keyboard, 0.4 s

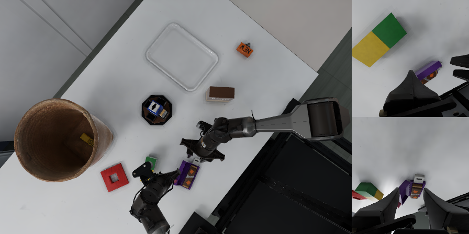R 77 878 -88, -26 86 -44, 92 9 -37, 47. L -38 865 -161, 22 96 16, 79 -28 55, 0. Camera 938, 0 100 7, 100 0 0

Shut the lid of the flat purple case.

R> d4 f7 s4 k1 e1 l3
